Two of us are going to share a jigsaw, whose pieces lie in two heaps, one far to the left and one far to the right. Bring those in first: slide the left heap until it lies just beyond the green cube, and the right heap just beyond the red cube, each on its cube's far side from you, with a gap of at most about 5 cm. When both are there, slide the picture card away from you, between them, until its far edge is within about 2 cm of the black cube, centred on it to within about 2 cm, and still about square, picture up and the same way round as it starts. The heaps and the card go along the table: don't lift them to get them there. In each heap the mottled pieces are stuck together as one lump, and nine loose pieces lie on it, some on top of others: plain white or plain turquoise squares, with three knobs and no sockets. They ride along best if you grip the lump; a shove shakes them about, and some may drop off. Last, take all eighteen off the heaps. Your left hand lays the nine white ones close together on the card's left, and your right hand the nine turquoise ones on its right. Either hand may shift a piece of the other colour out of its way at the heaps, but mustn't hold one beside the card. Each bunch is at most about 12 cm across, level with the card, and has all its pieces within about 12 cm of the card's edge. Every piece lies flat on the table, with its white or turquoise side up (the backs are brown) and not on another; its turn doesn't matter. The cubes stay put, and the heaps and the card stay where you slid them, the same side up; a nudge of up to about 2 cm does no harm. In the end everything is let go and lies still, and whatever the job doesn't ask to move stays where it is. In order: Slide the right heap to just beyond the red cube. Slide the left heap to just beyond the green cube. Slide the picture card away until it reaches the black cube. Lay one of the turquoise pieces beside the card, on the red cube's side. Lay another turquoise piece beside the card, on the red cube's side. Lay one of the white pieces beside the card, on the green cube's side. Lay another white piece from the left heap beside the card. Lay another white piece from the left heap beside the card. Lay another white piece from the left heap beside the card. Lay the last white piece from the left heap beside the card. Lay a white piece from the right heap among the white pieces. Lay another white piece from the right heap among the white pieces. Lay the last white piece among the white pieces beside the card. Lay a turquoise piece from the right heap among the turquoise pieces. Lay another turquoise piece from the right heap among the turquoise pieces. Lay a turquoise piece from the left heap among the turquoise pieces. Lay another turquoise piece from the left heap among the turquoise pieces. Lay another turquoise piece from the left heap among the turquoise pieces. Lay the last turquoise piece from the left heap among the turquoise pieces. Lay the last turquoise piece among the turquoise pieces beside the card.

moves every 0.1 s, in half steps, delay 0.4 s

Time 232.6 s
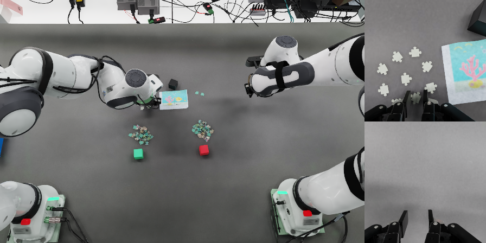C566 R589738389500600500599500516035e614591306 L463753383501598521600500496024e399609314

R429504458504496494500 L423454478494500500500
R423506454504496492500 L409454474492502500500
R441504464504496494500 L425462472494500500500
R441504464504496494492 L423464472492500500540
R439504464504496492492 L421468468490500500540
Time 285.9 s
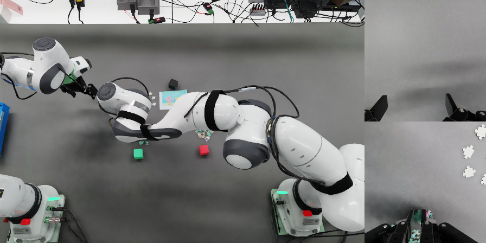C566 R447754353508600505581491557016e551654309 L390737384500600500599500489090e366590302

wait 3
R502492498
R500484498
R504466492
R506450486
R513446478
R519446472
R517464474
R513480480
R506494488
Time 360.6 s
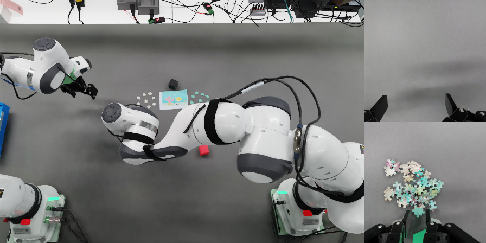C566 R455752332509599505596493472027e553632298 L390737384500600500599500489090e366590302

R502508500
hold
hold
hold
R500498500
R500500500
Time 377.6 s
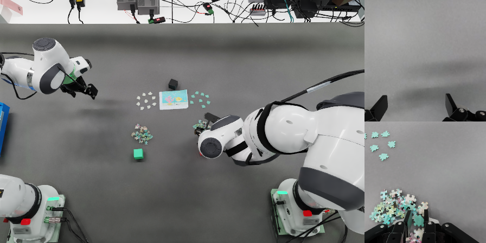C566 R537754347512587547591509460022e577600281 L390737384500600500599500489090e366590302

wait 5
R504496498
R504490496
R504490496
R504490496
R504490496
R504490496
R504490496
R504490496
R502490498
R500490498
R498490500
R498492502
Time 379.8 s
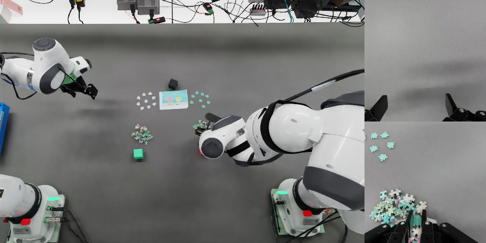C566 R537753346512587547591509460017e578598281 L390737384500600500599500489090e366590302

hold
hold
hold
hold
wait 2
R498492500
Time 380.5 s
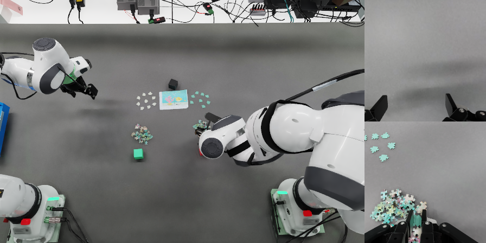C566 R537753346512587547591509461017e579598281 L390737384500600500599500489090e366590302

R498484496
R496472492
R494462488
R491456478
R491454468
R497466468
R501478472494504502500
R503490478494504500500
R504496484496504500500
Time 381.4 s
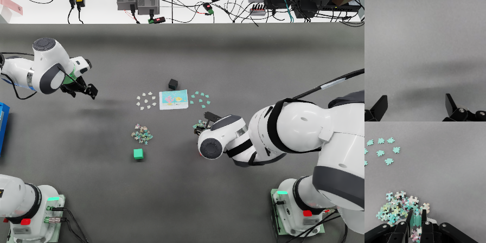C566 R536749346512586549592509462017e582596281 L390737384500600500599500489090e366590302

R502500486
R500500488
R500500488
R500498494
R500496498
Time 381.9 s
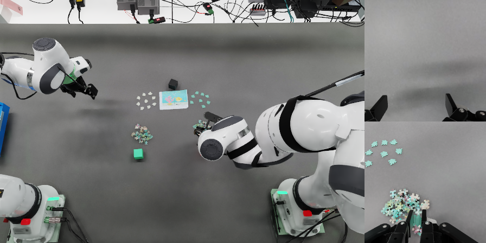C566 R536745344512586549592509462017e586594281 L390737384500600500599500489090e366590302

R502496500
hold
hold
hold
hold
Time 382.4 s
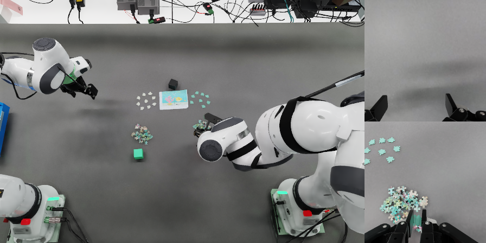C566 R536745342513587548591509460017e587593281 L390737384500600500599500489090e366590302

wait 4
R489502528496500500500
R478502557492500502500
R476502559494500502500
R466504579490500504500
R460510585486500504500
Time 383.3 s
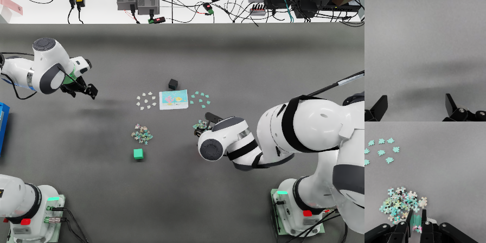C566 R536745343513587547591508460017e588593282 L390737384500600500599500489090e366590302

R454516589484500504500
R451520601484498504500
R451526605482498502500
R451530601482498502500
R451534603486500500500
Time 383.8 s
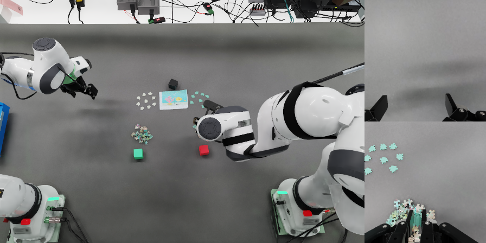C566 R535743353513591539591505458017e588594287 L390737384500600500599500489090e366590302

R453538603488500498500
R453538595490500498500
R456546591494500498500
R458552589
R466556563
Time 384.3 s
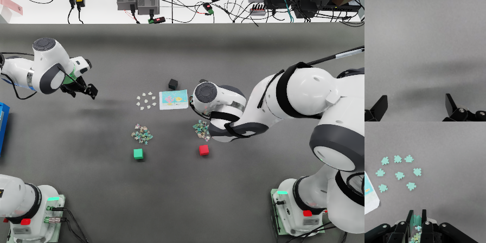C566 R529742371510596526591502458017e585598298 L390737384500600500599500489090e366590302

R473558539
R477554519
R480548509
R482540510
R484536510
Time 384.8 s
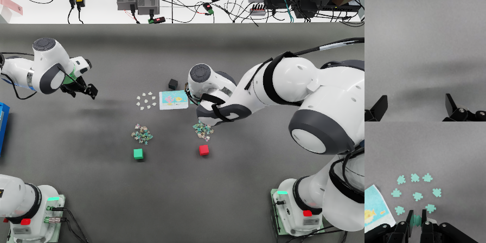C566 R525746384509597523591501458017e581604306 L390737384500600500599500489090e366590302

R484534512
R484534512
R484534512
R484534512
R484532512
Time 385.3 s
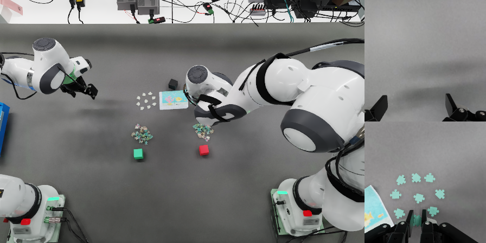C566 R525749384510597522591500458017e578606307 L390737384500600500599500489090e366590302

R482532512
R482532512502502500505
R484530512502502500505
R490524508502502500505
R494516504
R498504500
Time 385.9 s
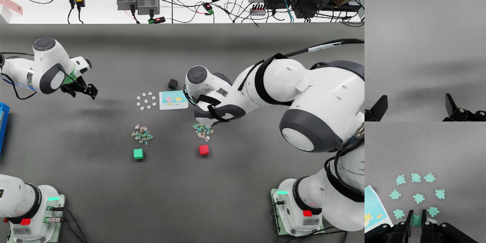C566 R524750385511597522591500458017e577608308 L390737384500600500599500489090e366590302

R500494498
R502490496
R502490496
R504492494
R506492496
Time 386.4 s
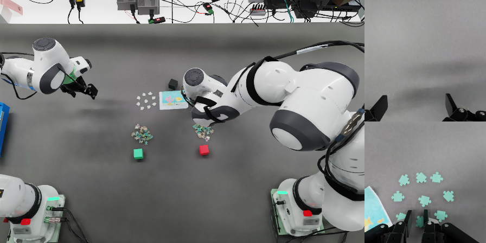C566 R522755386511597523591500458022e574611309 L390737384500600500599500489090e366590302

R510466484496496500500
R515440470492492502500
R527420449480484503540
R540410427468478507540
R554410411462472511540
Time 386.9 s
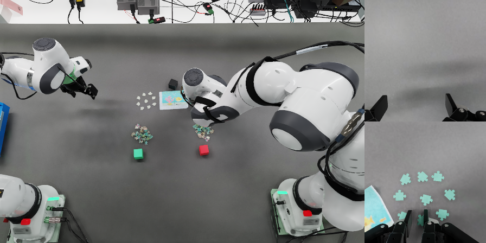C566 R522754386510597523591501457022e575610309 L390737384500600500599500489090e366590302

R564412410462470513540
R566428416472476509538
R560442422480482507524
R542466439490488504511
R527484455494490502500
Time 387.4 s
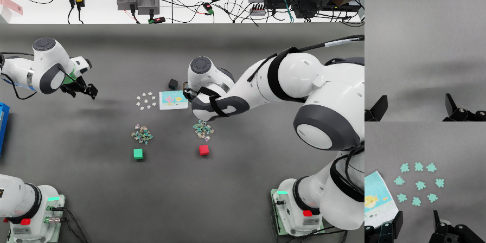C566 R524742378505599511594499466057e585602306 L390737384500600500599500489090e366590302

R517496470496494500500
R512502482496494500500
R510502490496496500500
R508500492
R508500494
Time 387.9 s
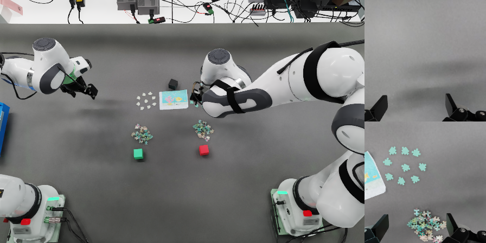C566 R531732369500600502596500473088e596594301 L390737384500600500599500489090e366590302

R506498494
R504498496
R502496496
R500496498
hold
